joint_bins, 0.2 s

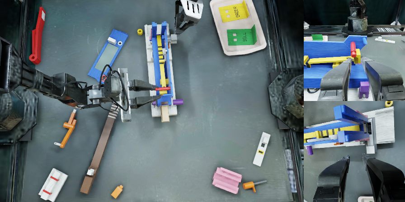R joints -43 15 5 33 69 -46, 207 -80 125, -33 38 -86, 92 -6 -38, 18. L joints 1 23 50 -2 -72 -1, 15 -12 107, 4 -100 -2, -100 -4 3, 12. Camera -199 8 874, 24 0 -97, -4 -100 -1

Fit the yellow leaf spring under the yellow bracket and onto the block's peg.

128 128 128 128 128 128 78 128 128 128 128 128 128 0
